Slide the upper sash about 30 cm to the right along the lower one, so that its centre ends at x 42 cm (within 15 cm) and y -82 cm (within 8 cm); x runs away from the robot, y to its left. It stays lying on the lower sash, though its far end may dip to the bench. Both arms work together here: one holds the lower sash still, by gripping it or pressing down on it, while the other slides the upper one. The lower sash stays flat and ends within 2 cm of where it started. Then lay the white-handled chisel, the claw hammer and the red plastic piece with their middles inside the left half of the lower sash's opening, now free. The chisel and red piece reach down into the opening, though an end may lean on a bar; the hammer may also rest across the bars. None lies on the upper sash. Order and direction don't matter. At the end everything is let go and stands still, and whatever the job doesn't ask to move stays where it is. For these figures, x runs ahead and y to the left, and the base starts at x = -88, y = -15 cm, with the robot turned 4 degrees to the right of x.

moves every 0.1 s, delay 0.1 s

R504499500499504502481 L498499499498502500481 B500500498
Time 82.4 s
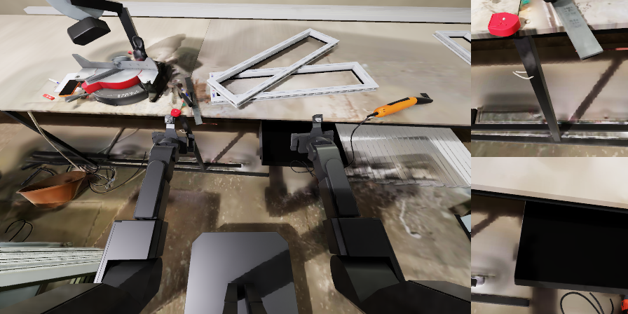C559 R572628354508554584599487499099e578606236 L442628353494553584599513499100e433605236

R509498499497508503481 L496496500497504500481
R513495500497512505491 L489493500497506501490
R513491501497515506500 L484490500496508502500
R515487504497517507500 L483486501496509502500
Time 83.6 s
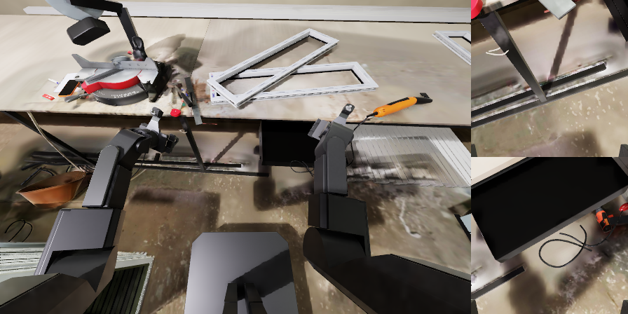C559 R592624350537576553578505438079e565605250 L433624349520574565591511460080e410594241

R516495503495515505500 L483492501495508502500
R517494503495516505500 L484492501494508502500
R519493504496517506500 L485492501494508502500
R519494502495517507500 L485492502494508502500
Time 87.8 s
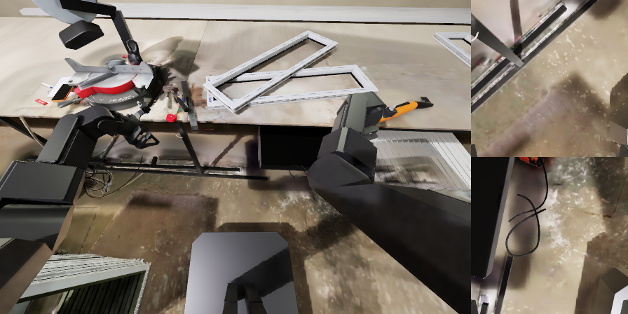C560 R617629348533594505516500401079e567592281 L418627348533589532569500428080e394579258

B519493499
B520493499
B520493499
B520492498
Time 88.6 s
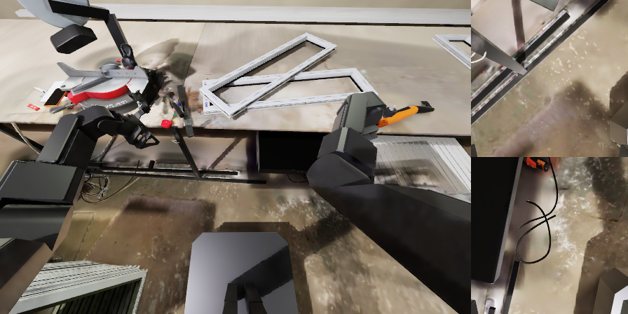C561 R617628347533594505517500402079e567591280 L418626345533589532570500429080e395577255

B519493499
B519493499
B519492498
B519492498
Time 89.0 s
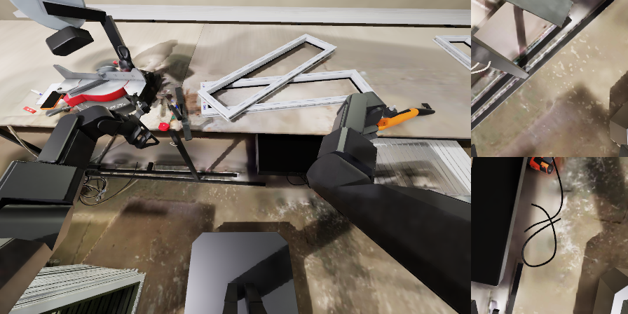C560 R613629351533594505517500401079e563593284 L414628350533589532570500428080e390579260

B520492499
B520492499
B520492499
B520492499
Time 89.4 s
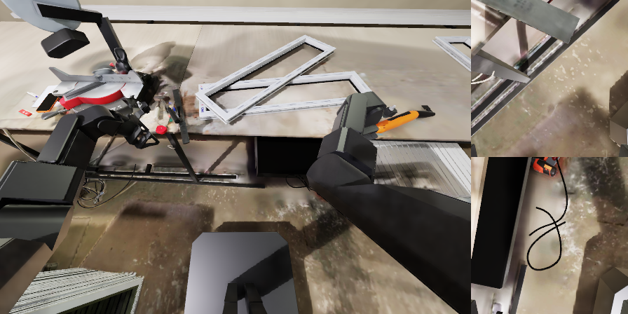C560 R619630348533594505517500401079e569593281 L420628348533589532569500428080e396579258

B520492499
B520493499
B520493499
B520493499
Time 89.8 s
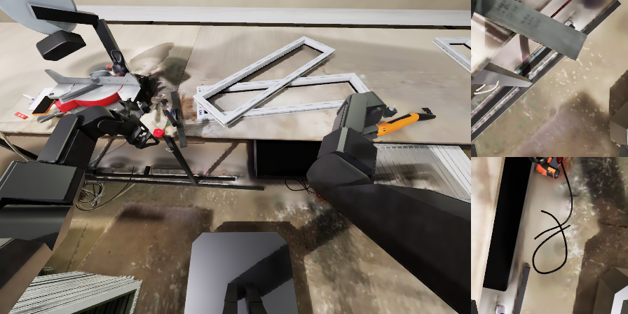C560 R619629346533594505517500401079e569592279 L420627344533589532570500428080e397578254

B519492499
B519492499
B519492499
B519492498
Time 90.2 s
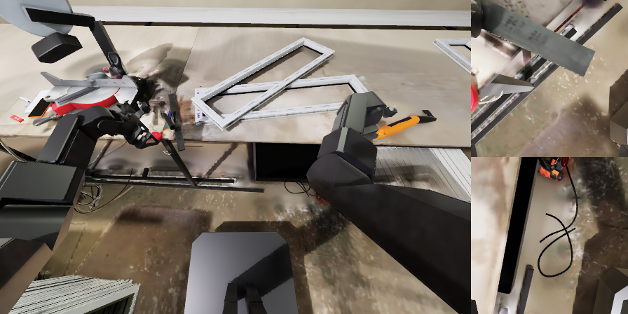C561 R617627346533594505516500401079e567591279 L418626346533589532569500428080e394577257

B520493498
B520493499
B520493499
B520492499
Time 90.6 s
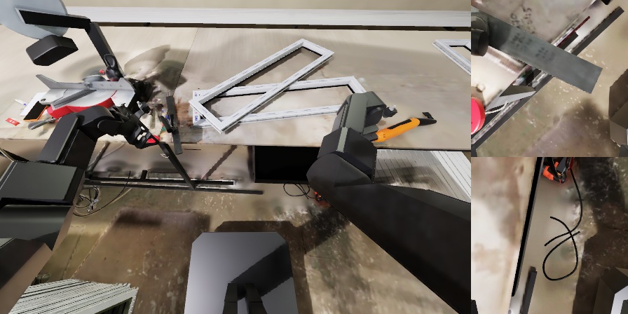C560 R618627347533594505517500401079e568590280 L419625346533589532569500428080e395577256

B520492499
B520492499
B520492499
B519492499
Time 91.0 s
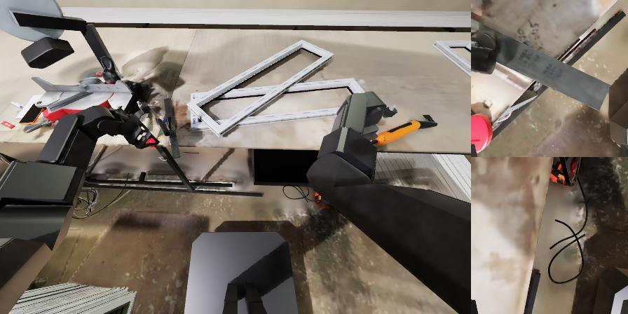C560 R620627349533594505517500401079e570590282 L421625348533589532569500428080e397576258

B519493499
B519493498
B520493499
B520492499
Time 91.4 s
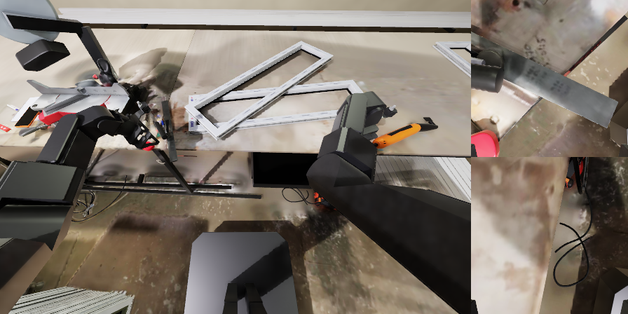C560 R618627347533594505517500401079e568590280 L419625347533589532569500428080e395576257

B520492499
B520492499
B520492499
B519492498
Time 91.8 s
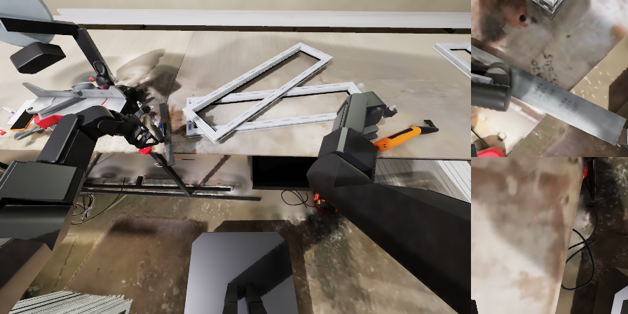C560 R616627350533594505517500401079e566590283 L417625349533589532569500428080e393577259

B519493499
B519493499
B520493499
B520492499
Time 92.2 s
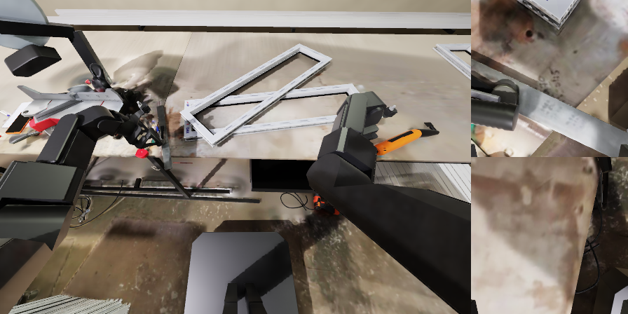C560 R617627347533594505517500401079e567590280 L418625346533589532569500428080e394576256

B520492499
B520492499
B520492498
B520492498
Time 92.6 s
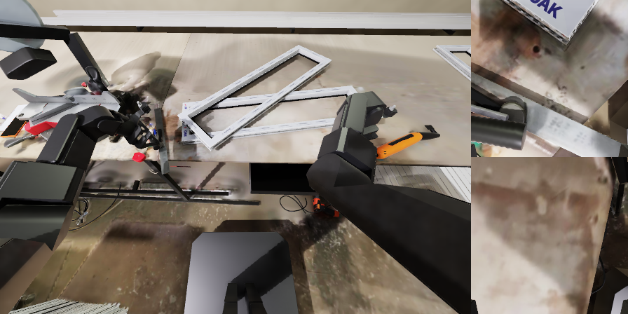C559 R622629351533594505517500401079e573593284 L424627350533589532570500428080e400579260

B520492499
B520493499
B519493499
B519493499
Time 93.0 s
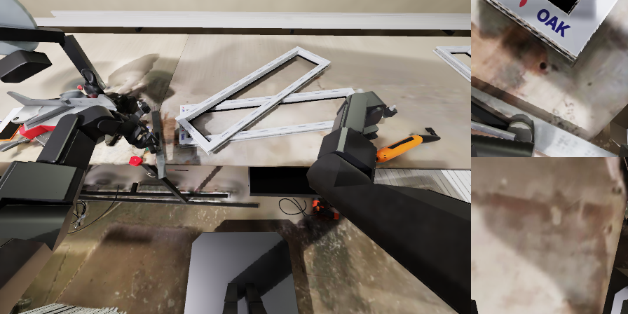C561 R616628348533594505516500401079e566591282 L417626348533589532569500428080e393577259

B519492499
B520492499
B520492499
B520492499
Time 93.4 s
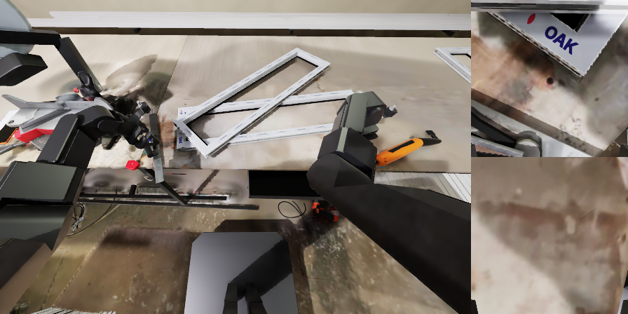C560 R611628346533594505517500401079e561591279 L412626345533589532569500428080e388577255

B520493499
B520493499
B519493499
B519492499
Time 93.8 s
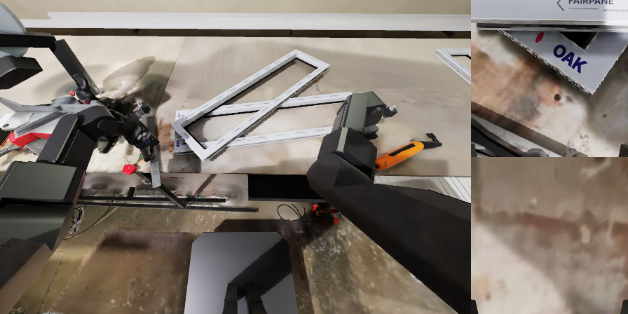C560 R616628346533594505517500401079e566591279 L417626345533589532569500428080e393578255

B519492499
B520492499
B520492498
B520492498
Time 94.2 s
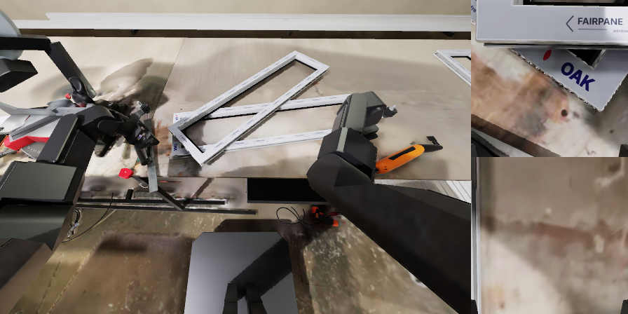C560 R616630348533594505518500402079e567594280 L418628345533589532570500429080e394580255

B520493499
B520493499
B520493499
B520492499
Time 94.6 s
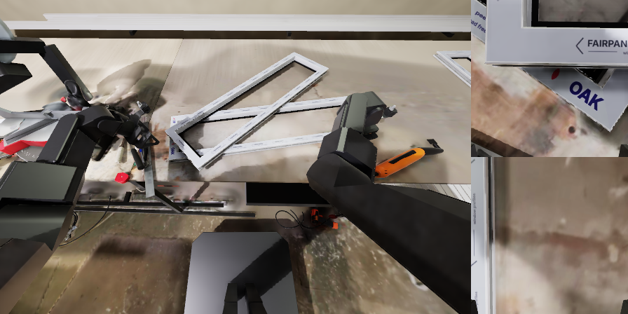C560 R618627348533594505517500402079e568590281 L419625346533589532570500428080e396576256

B520492499
B519492499
B519492499
B519493499
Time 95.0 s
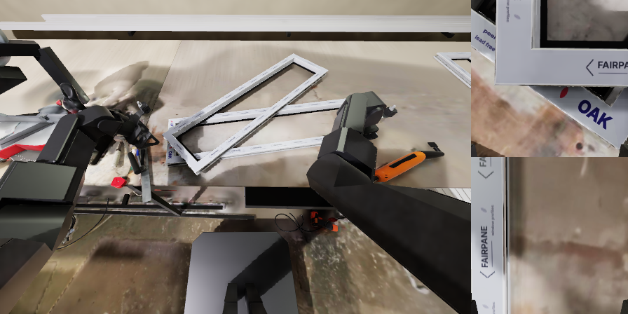C559 R618625350533594505517500401079e568588283 L419623349533589532569500428080e395574259

B520493498
B520493499
B520492499
B520492499
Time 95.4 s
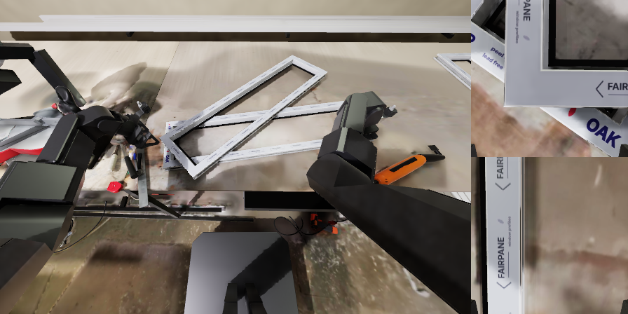C561 R613628346533594506518500402079e564591279 L415626343533589532570500429080e392577253

B520492499
B520492499
B520492499
B520493499
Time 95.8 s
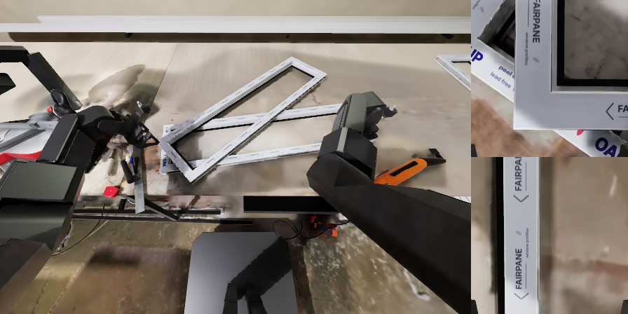C560 R619628347533594505517500401079e569591280 L420626346533589532570500428080e396578256

B519493499
B519493499
B519492498
B520492499
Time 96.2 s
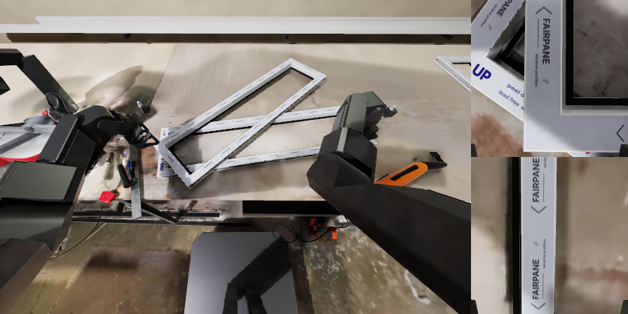C560 R616627347533594505517500402079e567590280 L417625345533589532570500428080e394577255

B520492499
B520492499
B515494499
B510496499
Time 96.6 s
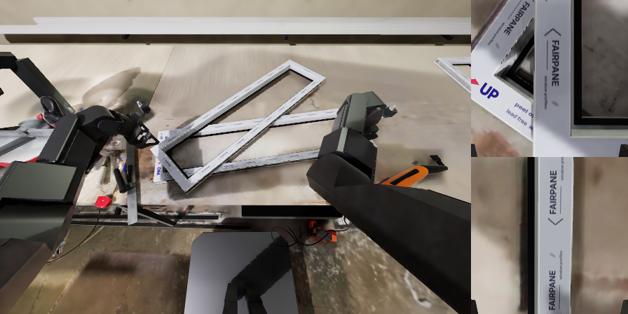C560 R613628348533594505517500401079e563591280 L414626347533589532569500428080e390578257

B506498499
hold
hold
hold
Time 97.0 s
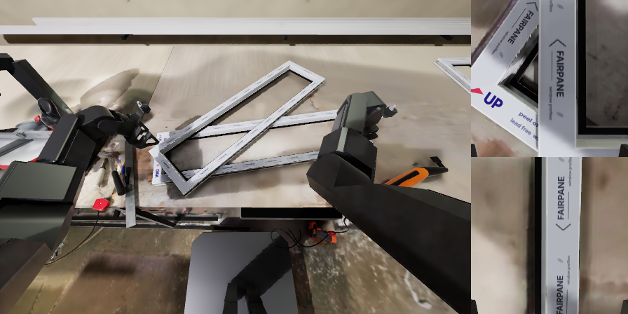C560 R618627350533594505517500402079e568590283 L419625348533589532570500428080e396576258

hold
R504510499 L503508501
R509520498 L507517501
R512532494 L513526501499500498500
R515536492 L519531501
R515524491 L514523500
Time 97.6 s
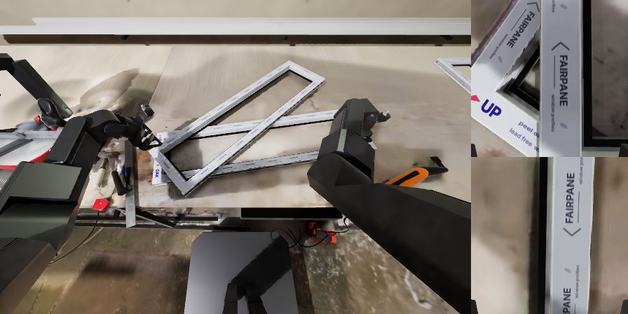C560 R619637350533594507519501402079e569590282 L421632349533588534570501428080e397578259

R514521492499502501500 L511517502
R513522497 L508515504
R510520495 L508514503
R509516496 L509515502
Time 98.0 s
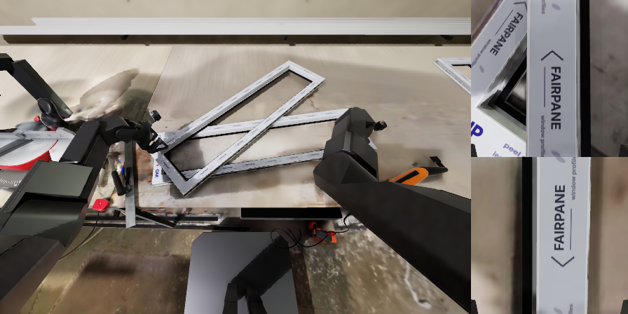C560 R623645349533594506518500402079e572589282 L424637350534588533570500428080e400579261

R510513499 L508513503
R509512499 L508512503
R508509498 L507510502
R507507498 L506509501
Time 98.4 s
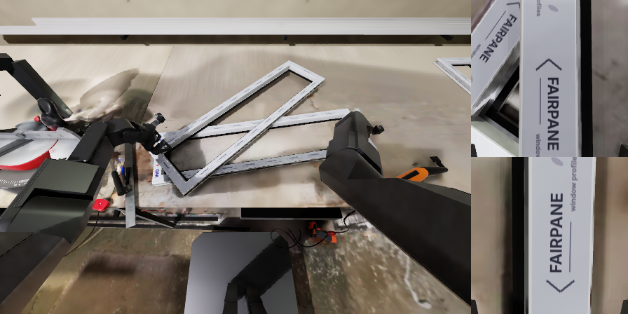C560 R625650349533594506518500402079e574588283 L425641351534588533570500428080e401579263

R507507498 L506508502
R508507498 L507509502
R508506498 L507508502
R507505499 L507508501
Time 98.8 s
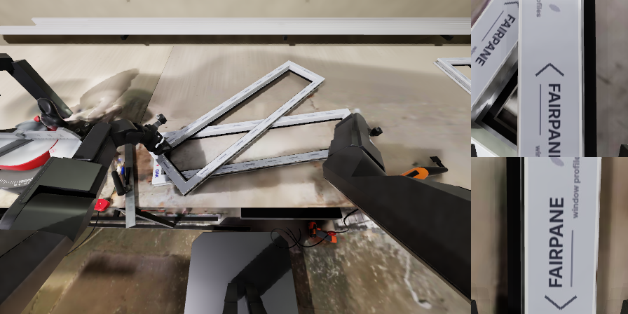C560 R626652349533594506518500402079e576587284 L426643352534588533570500428080e402579264

R506505499 L506508501
R506503498 L506506500
R506501498 L505504500
R506499498 L504502500
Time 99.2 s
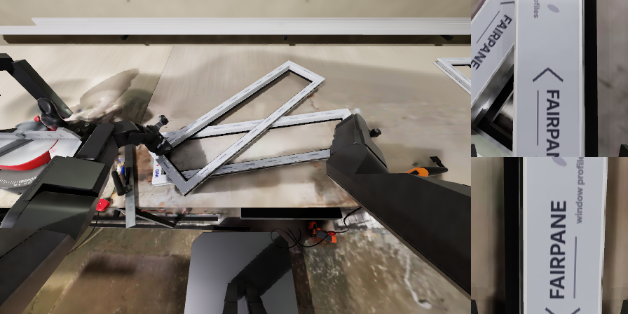C560 R626654349533594506518500402079e577586285 L426644352533588533570500428080e403579265

R506499498 L504503500
R506498499 L505502500
R506498499 L504502500
R505499499 L504502500
R503499499 L502502500
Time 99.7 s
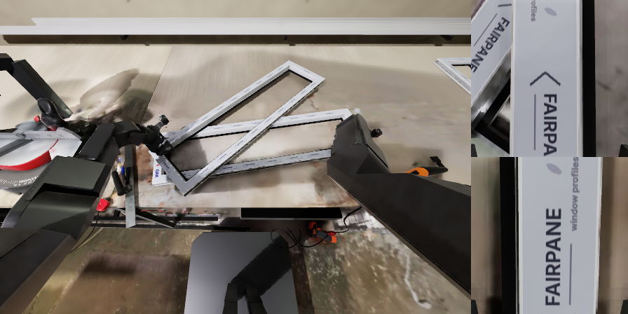C560 R627654349533594506517500402079e578586285 L427644352534588533570500428080e403579265

hold
hold
hold
hold
R500501500500500500460 L500500500501500500460
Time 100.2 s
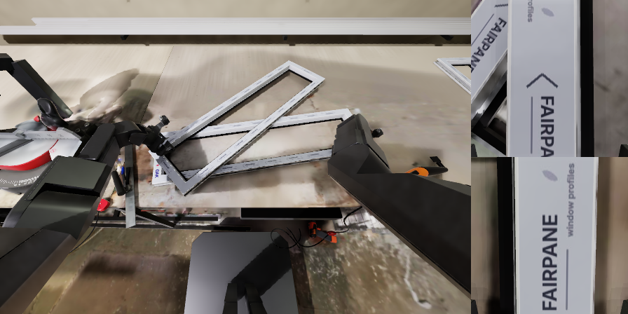C560 R627654349533594506517500401079e578586284 L427645352534588532570500428080e403580265

R500501499500500500460 L500500501501500500460
R500501500500500500460 L500500500500500500460
R500501499500500500460 L499500500500500500460
R499501500500500500463 L500492500500500500464
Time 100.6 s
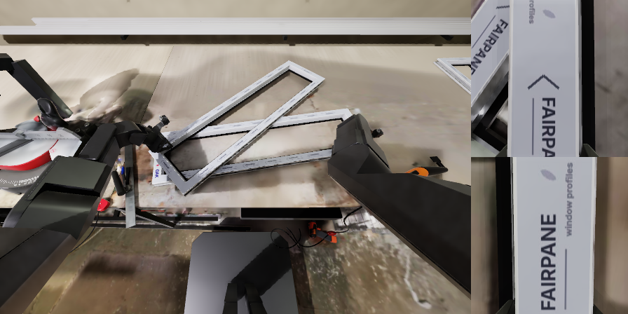C560 R627654349533594506517500401038e578586284 L427645353534588533570500428038e403580265

R500501500500500500463 L500485500500500500464
R499501500500500500463 L498483500501499500464
L498479503
L506482504503500499490
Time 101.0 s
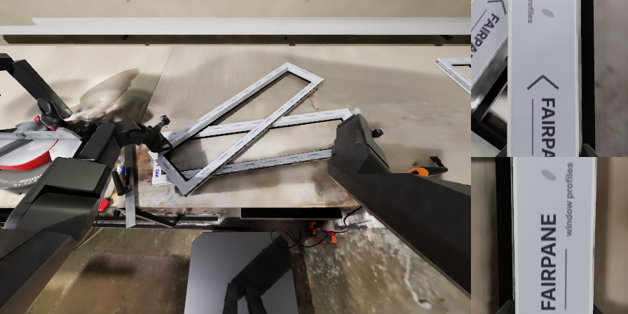C560 R627654349533594506517500401038e578586284 L428643350533590530571498429038e404581264

L515484506504499499490
L526488504504498499490
L540489504504498498490
L536487507505500496490
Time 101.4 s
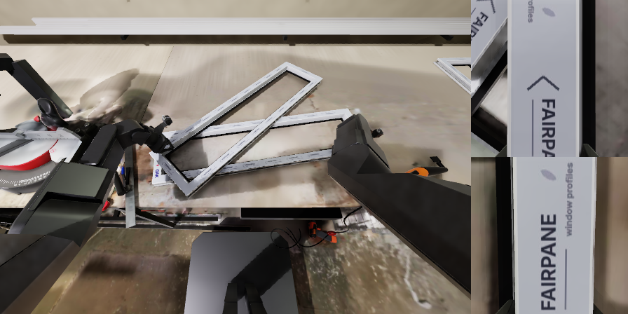C560 R627654349533594506517500401038e578586284 L432644348528592529573499432038e406584262

L538482508506500496490
L540482507506499497490
L544484505506500496490
L547484506506500496490
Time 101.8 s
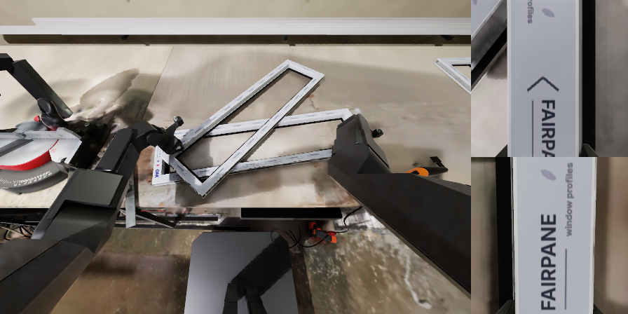C560 R627654349533594506517500401038e578586284 L444644348528591530576499435038e412589260

L547484505505500497490
L546484505505500497490
L547484504506500497490
L547485503506500497490
